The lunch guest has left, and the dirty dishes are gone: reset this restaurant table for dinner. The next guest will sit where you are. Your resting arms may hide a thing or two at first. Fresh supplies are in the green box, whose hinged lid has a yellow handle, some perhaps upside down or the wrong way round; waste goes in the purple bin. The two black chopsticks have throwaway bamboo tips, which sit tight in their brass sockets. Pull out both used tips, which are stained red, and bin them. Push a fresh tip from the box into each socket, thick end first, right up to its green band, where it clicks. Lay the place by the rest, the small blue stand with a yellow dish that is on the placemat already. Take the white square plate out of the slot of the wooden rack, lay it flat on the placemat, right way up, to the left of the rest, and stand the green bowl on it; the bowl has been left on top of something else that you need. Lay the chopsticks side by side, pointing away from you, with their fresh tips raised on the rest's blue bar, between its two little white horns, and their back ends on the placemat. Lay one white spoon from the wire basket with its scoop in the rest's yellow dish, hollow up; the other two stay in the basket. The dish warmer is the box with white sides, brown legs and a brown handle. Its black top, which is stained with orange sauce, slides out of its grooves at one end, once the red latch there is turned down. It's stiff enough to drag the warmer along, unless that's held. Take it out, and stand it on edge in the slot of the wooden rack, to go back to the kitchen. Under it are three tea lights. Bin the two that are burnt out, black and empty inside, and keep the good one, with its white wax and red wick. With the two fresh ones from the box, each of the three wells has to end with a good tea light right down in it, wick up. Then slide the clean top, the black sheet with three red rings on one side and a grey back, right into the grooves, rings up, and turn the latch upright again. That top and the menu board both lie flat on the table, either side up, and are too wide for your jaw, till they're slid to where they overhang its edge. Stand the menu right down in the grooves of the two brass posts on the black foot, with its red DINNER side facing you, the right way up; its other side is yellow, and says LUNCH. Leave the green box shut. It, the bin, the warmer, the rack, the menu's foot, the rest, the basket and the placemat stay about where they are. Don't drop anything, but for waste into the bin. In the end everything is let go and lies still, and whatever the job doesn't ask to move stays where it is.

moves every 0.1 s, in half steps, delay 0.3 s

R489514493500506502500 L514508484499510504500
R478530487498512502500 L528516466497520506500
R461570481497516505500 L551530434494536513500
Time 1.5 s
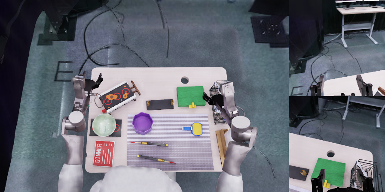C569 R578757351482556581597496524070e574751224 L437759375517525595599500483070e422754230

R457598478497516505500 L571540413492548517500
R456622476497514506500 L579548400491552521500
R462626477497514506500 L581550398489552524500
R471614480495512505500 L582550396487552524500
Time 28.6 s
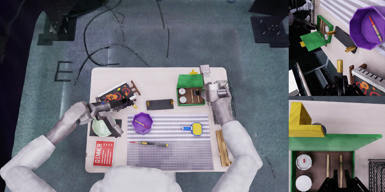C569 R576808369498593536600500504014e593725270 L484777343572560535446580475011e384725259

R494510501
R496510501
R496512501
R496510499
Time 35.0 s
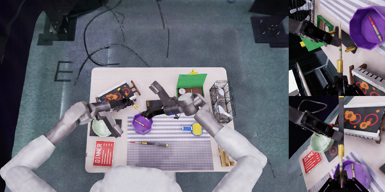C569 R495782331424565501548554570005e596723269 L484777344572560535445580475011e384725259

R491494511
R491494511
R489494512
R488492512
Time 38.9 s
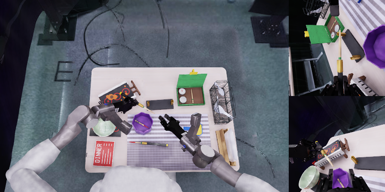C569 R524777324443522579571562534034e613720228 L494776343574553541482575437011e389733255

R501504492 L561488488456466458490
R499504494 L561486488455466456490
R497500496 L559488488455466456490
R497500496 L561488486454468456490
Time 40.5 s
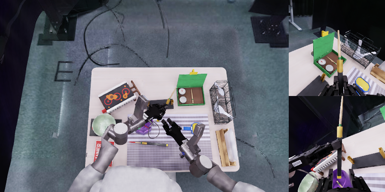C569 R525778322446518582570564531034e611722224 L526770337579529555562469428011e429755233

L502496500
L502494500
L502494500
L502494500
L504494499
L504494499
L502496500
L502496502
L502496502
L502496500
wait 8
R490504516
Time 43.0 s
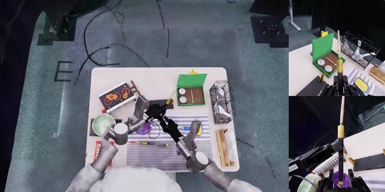C569 R520779328446518582570564531025e608727226 L526770337579529554561469427011e428755234

R501500508
R501500504500500498475
R503500504500500498475
R503498504500500500487
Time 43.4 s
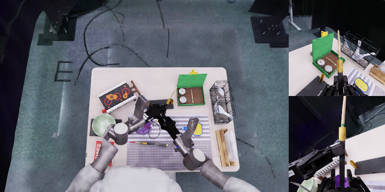C569 R519780330447518583570564531019e606730227 L526770337579529554561469427011e428755234

R500498502500500500490
R500498502500500500490
R501498504502500500490
hold
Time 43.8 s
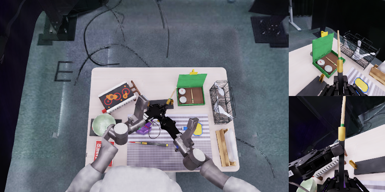C569 R519780330447519583571564531011e606730227 L526770337579529554561469427011e428755234

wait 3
L500500500500500500519
L500500500500500500520
L500500500500500500516
hold
hold
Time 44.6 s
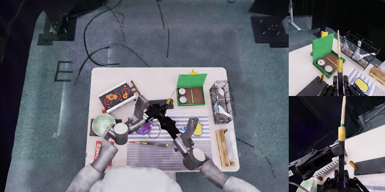C569 R519780330447518583571564531011e606730227 L526770337579529555561469427026e428755234

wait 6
L484494488
L466488476
L450492462482494499500
L447498451463490495500
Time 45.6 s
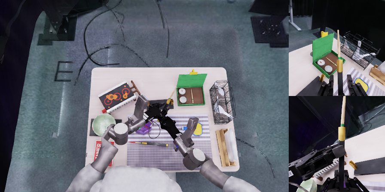C569 R519780330447518583571564531011e606730227 L524769336579528554561469427029e427755231

R514518486485504494490 L464502457448486491500
R527536474470508488490 L479512467438482490500
R542556450453510478490 L490512473438478490500e589500473
R553568432442510472490 L490516473438474490500e612490474
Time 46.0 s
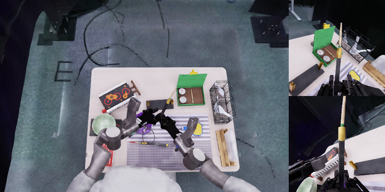C569 R521782329450526582573564525011e608727227 L516770327576542549565447445029e431755224

R559564415441506466490 L490522473440472492500
R562558407442500462490 L492522473440470492500
R565546400446494457490 L488530469439468498500
R569536402449490455490e511480505 L487536465434466501500
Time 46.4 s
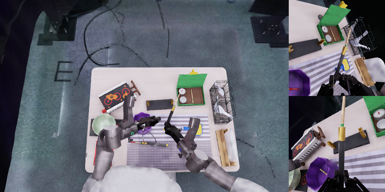C569 R531795317463562569585553498011e612721227 L515773322572556542567428480029e444754220

R566524410457486455490e505490503 L490540459432462501500e490506530
R561516417464484459490 L492540459434462503500e488504530
R546508439476486469490 L491540465442464506500
R531504461485490480490 L490538471448462507500
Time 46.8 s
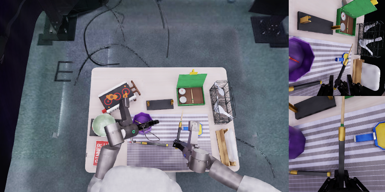C569 R546805294489593534598515490011e615715229 L512780314563572529563431535029e444754226

R520504473490494487490 L476552469448458517500e339482635
R512502482493496493490 L473556467446454520500e384466627
R505500489495496497490 L474558469448452521507e430464605
R501500496 L474556475453452523507
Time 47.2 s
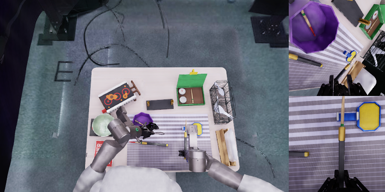C569 R552806287500597524600501495011e615715230 L513785308557580518551448569029e431754238

L483550478460458520500
R501502496 L487546478466462517500
R501502496 L491534481476472513500
R501502496 L496522486483480508500
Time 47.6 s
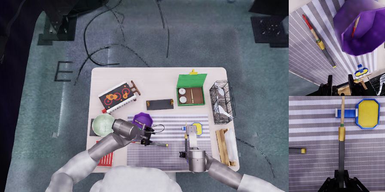C569 R553806286501597523600500497011e615715230 L509796302541591504526483595035e420749254

R501502496 L497512492489488506500
R501502496 L497510494492492503500
L498506498
hold
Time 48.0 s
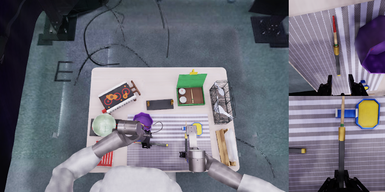C569 R553806286501597523600500497011e615715230 L508801299535594498511498599035e421748258

hold
hold
hold
hold
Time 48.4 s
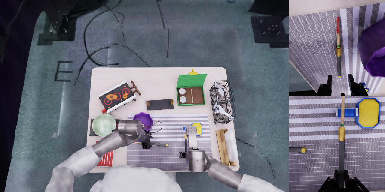C569 R553807286501597523600500497011e615716230 L508802299534594497509500600035e421748259

hold
R502518500
R502536502
R498542498
R495540497
R495530497
R496520499
R494508501
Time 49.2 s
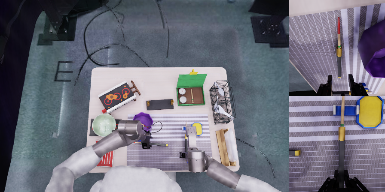C569 R554813286502597523600499497011e614718230 L508802299534594497509500600035e421748259

R494502501
R494500501
R494500501
R496500501
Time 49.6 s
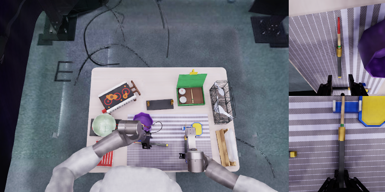C569 R554816286502597522600499497011e613719230 L508802299534594497509500600035e421748259

hold
hold
R498500500500500500514
R498500500500500500507
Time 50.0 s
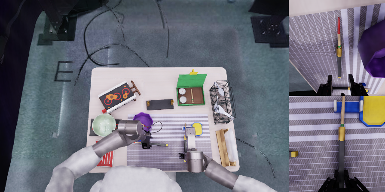C569 R553816286501597522600499497011e613720230 L508802299534594497509500600035e421748259

hold
hold
hold
hold
hold
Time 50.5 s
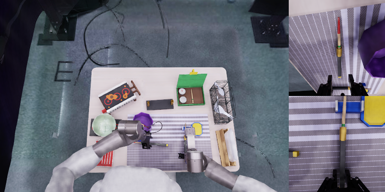C569 R553816286501598522600499497017e613719230 L508802299535594497509499600035e421748258

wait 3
R500484500 L498516500
R500466500 L498532500
R499458504 L496548499498500500488
R499460504 L498554498498500500488
R499470504 L498546498498500500492
R499480504 L499534496
R501488504 L498520500e512508484
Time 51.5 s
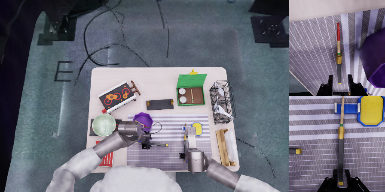C569 R553809285502598522600499497017e615717230 L507811299534594497510500600025e422750255

R499494504 L498514498e512508484
R498496502 L500506498
R498496502
R498496502 L500500502502500502476
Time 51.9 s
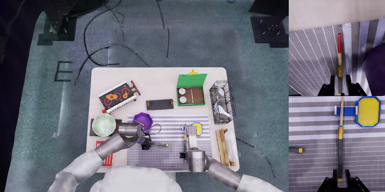C569 R553808285502598522600499497017e615716230 L507815299535594497510500600024e424751253

R498496502 L500500502500500502476
R498496502 L500500500500500500487
L500500502500500500490
L500500502500500500490
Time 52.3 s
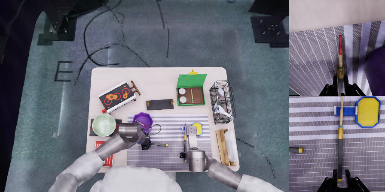C569 R553807286502598522600499497017e615716230 L507816299534594497509500600011e424751252

L498500500500500500490
L498498500
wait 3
R489482506501498504500 L498476502
R477464511501494508500 L500452500
R461432526504488516500 L497432508520514487490
R448408533505486520500 L491426511537526473490
R439394543507482521500 L484440504546530467490
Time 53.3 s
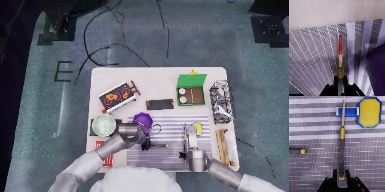C569 R551804286498598522600502498017e616714231 L507811298534594496509501600011e421751251

R434390546507480523500 L482452502552532467490
R428396550506476525510 L481460497554530470490e432490400
R421400553508476527510 L480462499555528474490e442482399
R408410551506472529507 L481462495555524476490
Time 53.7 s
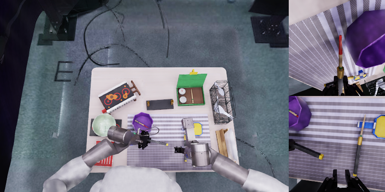C569 R536782293477595520597521513018e617712236 L505797302558580519528459587011e407748240

R402416554504466532500 L478462499559520478490
R395430557502460532508 L479466495558518482490
R389442556500456532508 L481472493555514486490
R388484554494450527505e433520616 L487480494541510490490e477476465
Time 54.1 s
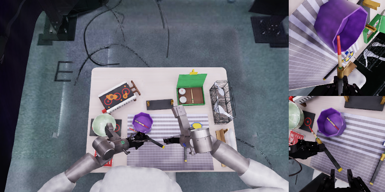C569 R518765301453587513585540535028e611718246 L502787303575555538529422555011e395743226

R390520554491448521500e445464639 L491490491527506494490e489486475
R427554544493460509500 L492494499518502496490
R448570535494466503500e452468591 L496498499510502499490
R467566523494476499500e459476566
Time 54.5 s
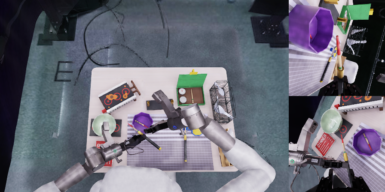C569 R499763309437577494563555555034e601723262 L500783303580538546526408530011e389738220

R480548517495486497500
R489526510498492498500
R493516505
R496510503e500478516
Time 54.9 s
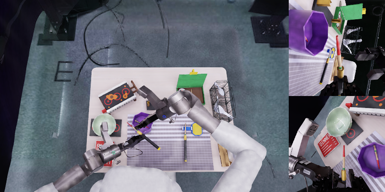C569 R491774314438576479551559563034e594718276 L500782303581535547526407526011e388737219

R498504500e504478514
R505502503
R503502504
hold
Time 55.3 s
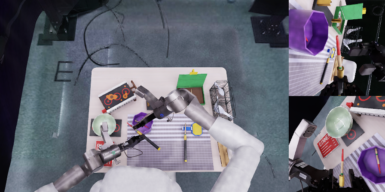C569 R490775314438575478550559563034e593716279 L500782302581535547526407526011e388737219

hold
R491518495500500498494
R481532493497500496494
R476538485495500497488
R476536485495500497491e482492519
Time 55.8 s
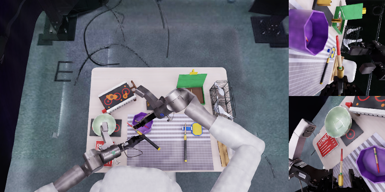C569 R489777314439576479551559563031e592715280 L500782302581535547526407526011e388737219

R482528486498500498494e491480521
R494518497
R498508500
hold
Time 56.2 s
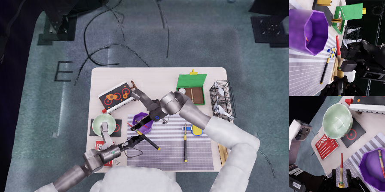C569 R485783312439576477552559561020e589716282 L500782302581535547526407526011e388737219

R498500500500500498480
R498500500500500498480
R498500498500500500490
R500500500500500500495
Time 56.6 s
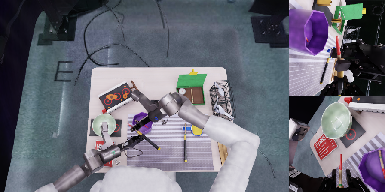C569 R485784312440577478553559561010e589715283 L500782302581535547526407526011e388737219

R500500500500500500495
R500500500500500500495
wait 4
R491500509
R480500517
R473500524
R473498524e472478530
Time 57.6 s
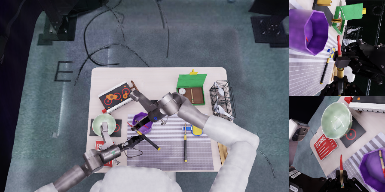C569 R484784312440577477553559561006e588714284 L500783303581536547526407526011e388737219

R478498519e478470529
R486500516
R493500507
hold
